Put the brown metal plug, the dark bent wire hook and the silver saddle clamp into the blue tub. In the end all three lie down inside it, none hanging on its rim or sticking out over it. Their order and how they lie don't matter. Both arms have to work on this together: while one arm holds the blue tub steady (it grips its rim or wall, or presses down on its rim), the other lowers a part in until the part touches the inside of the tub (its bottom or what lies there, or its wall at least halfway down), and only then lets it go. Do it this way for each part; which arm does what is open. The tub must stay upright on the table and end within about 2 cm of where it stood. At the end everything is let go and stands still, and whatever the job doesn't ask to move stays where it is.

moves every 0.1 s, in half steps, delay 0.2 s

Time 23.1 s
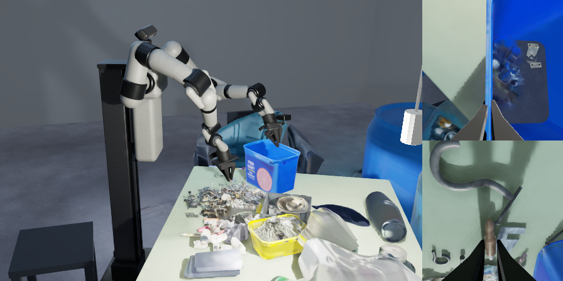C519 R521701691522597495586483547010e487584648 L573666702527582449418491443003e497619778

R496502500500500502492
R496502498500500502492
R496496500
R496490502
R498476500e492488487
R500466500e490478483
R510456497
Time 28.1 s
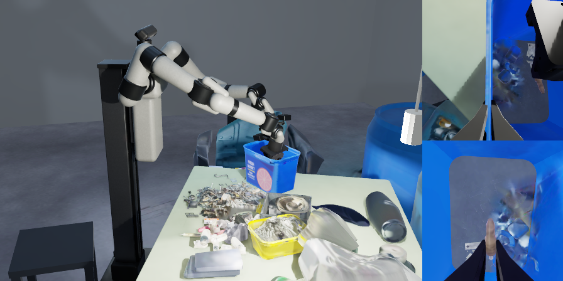C519 R561684683489596526580493560010e492593650 L573666702527582449418491443003e497619778

R487530524508516513492
R486528520505512509492
R491526513503510508492
R495522513503508506492
R495518513502506504492
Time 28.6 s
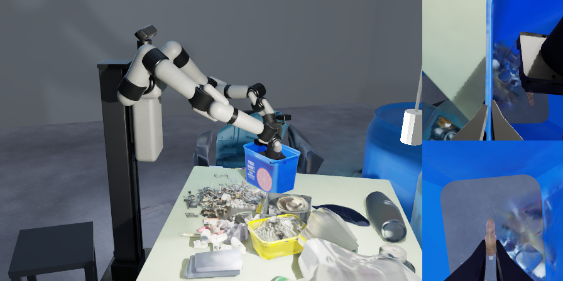C519 R559691687483592534587498548010e492599652 L573666702527582449418491443003e497619778

R495512509502504504492
R498512504
R498514502
R496516502
R496516500
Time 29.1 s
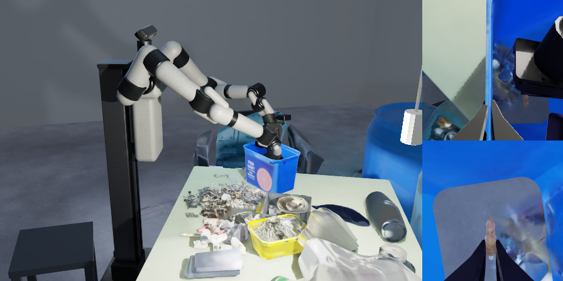C519 R558694689482591537590500544009e493602654 L573666702527582449418491443003e497619778

R496514500
R496510500
R496510500
R496510500
R494510499
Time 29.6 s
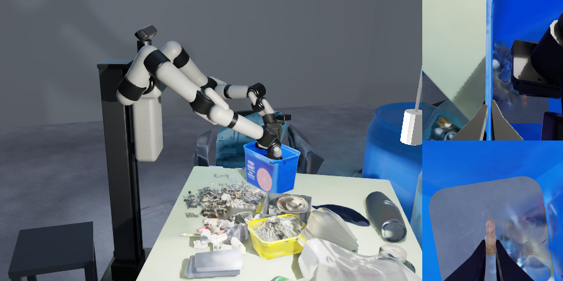C519 R559695689482591537590500544009e493603655 L573666702527582449418491443003e497619778

R494510499
R492510499
R494510499
R496508498
R496508498
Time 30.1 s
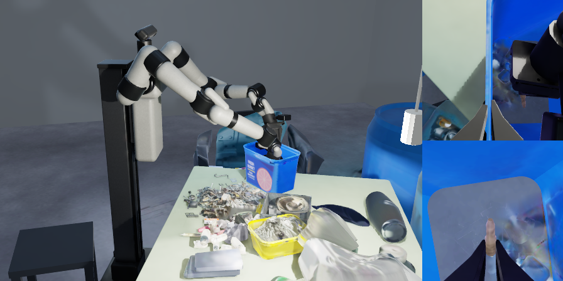C519 R559695689482591537590499544009e493603655 L573666702527582449418491443003e497619778

R496506500
R496506500
R496506500
R496506500
R496506500
R496506500
R496506500
R496506500
R496506500498500500514
R496506500498500500511
R496506498498500500509
R502496500
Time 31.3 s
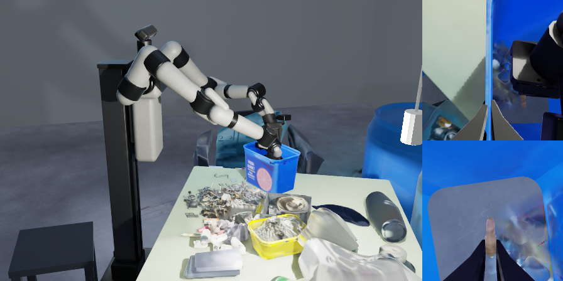C519 R558696689482591537590500545014e493603655 L573666702527582449418491443003e497619778

R502496502
R502498502
R504478498
R506460495500498498500
R515454476495490491500
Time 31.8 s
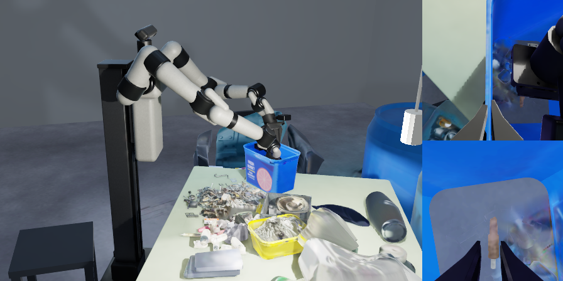C519 R557696690481591536589501545019e493602655 L573666702527582449418491443003e497619778

R526454459490482485500
R525450455484476484500
R530440458482476482500
R529416456478482480500
R530400458477488478500
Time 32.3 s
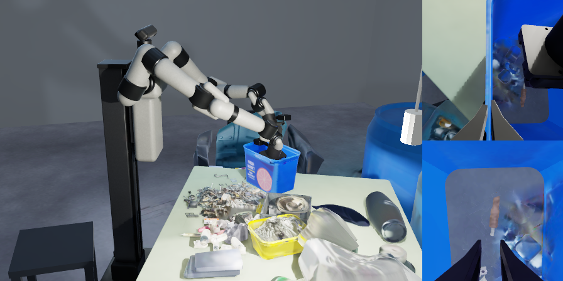C519 R561686682486596525581497558019e492594651 L573666702527582449418491443003e497619778

R520388466480500480500
R509382471482510484500
R480392500487504491500
R460404521489496495500e460428470
R445440530492488499526e465448474
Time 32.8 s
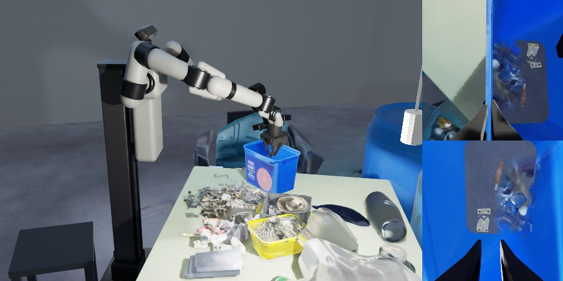C519 R562665677497600509579497561019e487578645 L573666702527582449418491443003e497619778

R439468529496484500526
R440484523496486500515
R442486525498486498500
R443484533500482498500
R445486530500482498500
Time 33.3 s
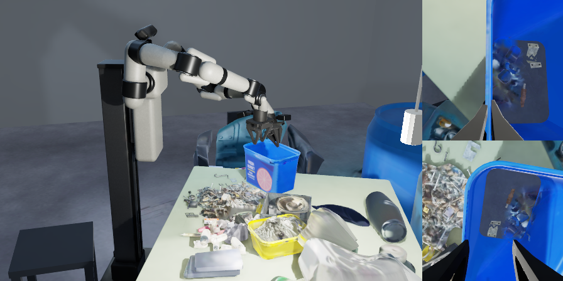C519 R547655685497600503571500570043e479566640 L573666702527582449418491443003e497619778

R443492527500482498500
R441492529500482496500
R445492526498482496500
R445494528498482496500
R445498528500480496500
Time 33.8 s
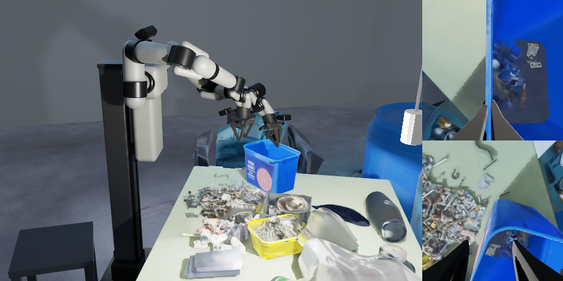C519 R529654694497600502557500582043e474560639 L573666702527582449418491443003e497619778

R443502529500480496500
R447512526500476496500
R449522526500472496500
R462522520498478498500e506510499
R468534522500474498500e516522502
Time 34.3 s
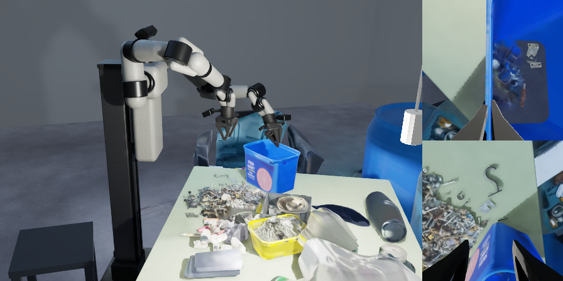C519 R516657700499600501542500591043e472557639 L573666702527582449418491443003e497619778

R474552517500470498500
R477540513500478500500
R485546510500478502500
R499556508500472498500
R496552504500478500500
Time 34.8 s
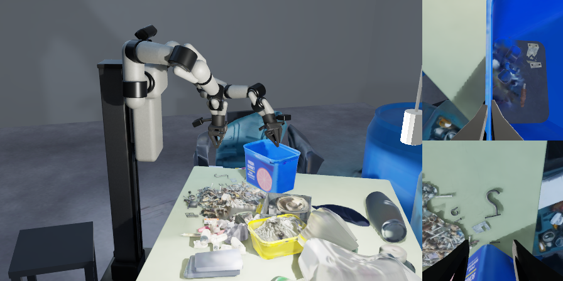C519 R509667704500600500522500598043e477563641 L573666702527582449418491443003e497619778

R489554505500478502500
R503558506500474498500
R498558502500476500500
R492554505500480502500
R500548504500484500500
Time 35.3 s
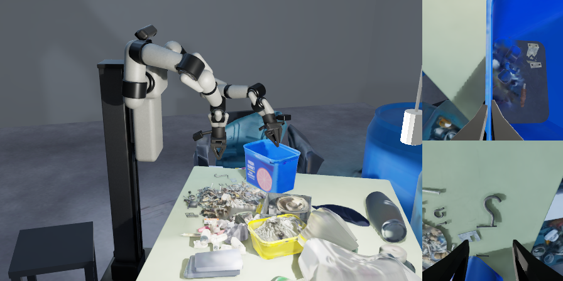C519 R509681705501600500502500600043e483571644 L573666702527582449418491443003e497619778

R500544502500488500500
R496534502500488502500
R500528502500490500500
R502516502500494500500
R500514500
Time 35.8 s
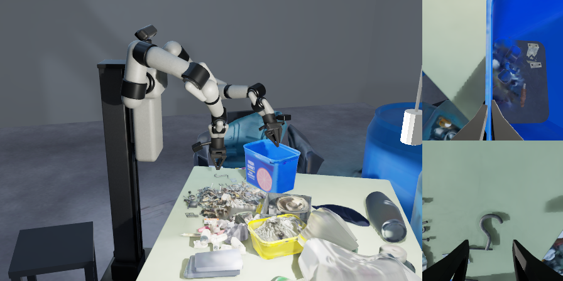C519 R508693705500600500490500599043e487579647 L573666702527582449418491443003e497619778

R502514500
R502514498
R502512500
R504510500
R504510500
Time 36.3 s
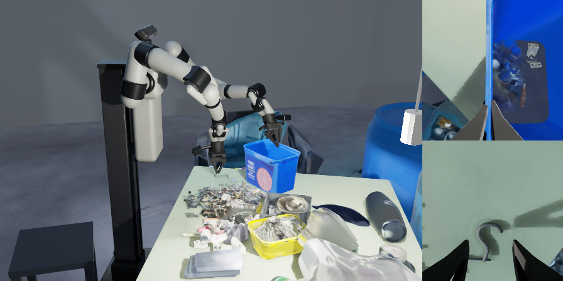C519 R508697705500600500488500599043e488582648 L573666702527582449418491443003e497619778

R504510500
R504506500
R506502499
R506500497
R506498497
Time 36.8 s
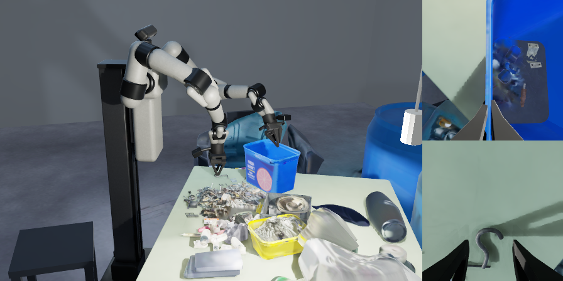C519 R508699705499600500488500599043e488584649 L573666702527582449418491443003e497619778

R504498498
R504498498
R504498500
hold
R502510498
R500520496
R498522496
R496516500
R500506504
hold
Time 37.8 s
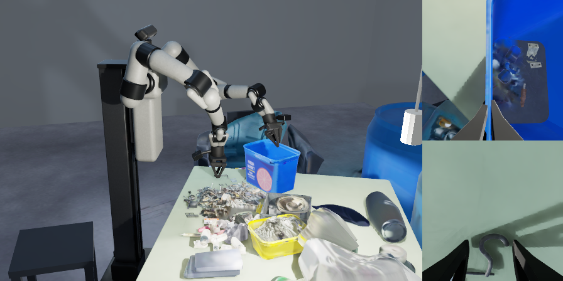C519 R508702704500600499488501599043e488585649 L573666702527582449418491443003e497619778

R502502502500498498460
R502502502500498500460
R498502504500500500471
R498502502500500500473
R496502502500500500473
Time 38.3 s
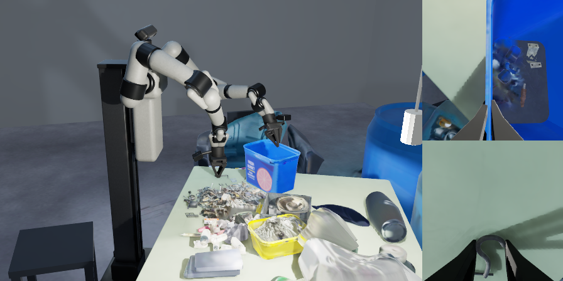C519 R508702704501600499487501599028e488586649 L573666702527582449418491443003e497619778

R496502502500500500473
R498496502
R498490500
R498476500
R498466500
R504458496
R503456494
R506470497
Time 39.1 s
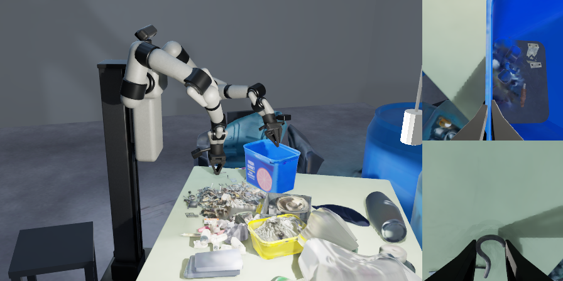C519 R507698705501600500486500599028e488583649 L573666702527582449418491443003e497619778

R506486497
R502494498
R500496496
R500496496
R500496498
R500496500
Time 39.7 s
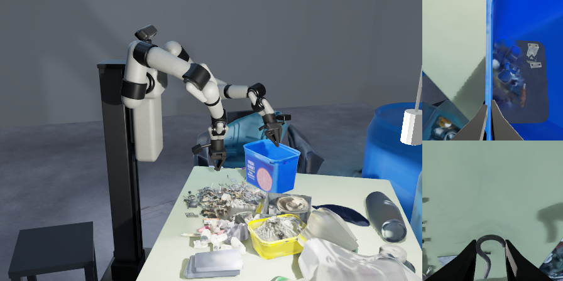C519 R508694705501600500486500599028e487579648 L573666702527582449418491443003e497619778

R500496502
hold
hold
hold
hold
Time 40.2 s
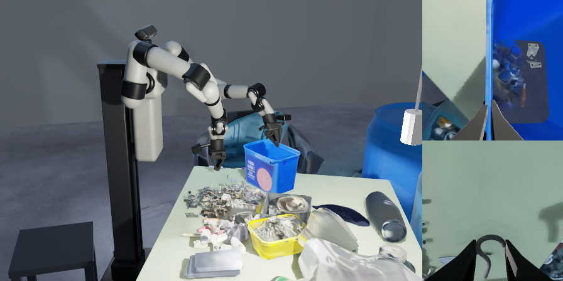C519 R507694705501600499486501599028e486577647 L573666702527582449418491443003e497619778

R502474500500506500490
R504448500500510500490
R510422497502518500490
R513410492500528498490
R519410486500534498490
R525416485500536498490
R532426480498538498490
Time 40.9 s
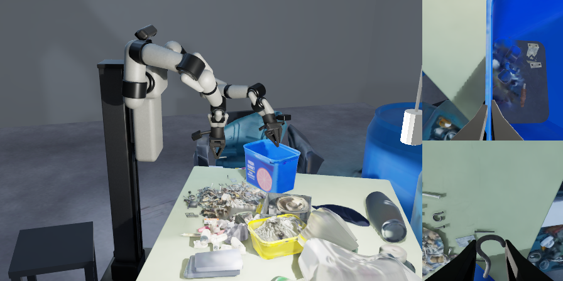C519 R508678705499600500502500600028e482569644 L573666702527582449418491443003e497619778

R536434480498538500490
R545442475500536500490
R553450470500536500490
R562462465500536500490
R566470464500532500490
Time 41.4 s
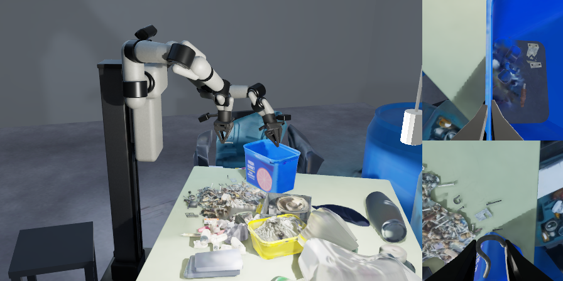C519 R516660701498600501533500594028e474560640 L573666702527582449418491443003e497619778

R555482470500526500490
R553490470500522500490e505516489
R557496467500522502490e511524491
R566498460500526502490
R537502474500516502490
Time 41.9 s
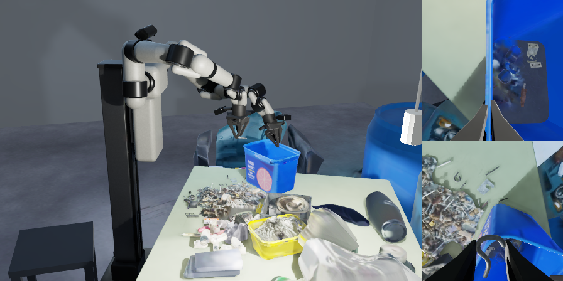C519 R533652693498600502556499583028e474560638 L573666702527582449418491443003e497619778

R536506480502512502490
R550508478502516502490
R566508464502522502490
R534508480502512502490
R532518484502510504490
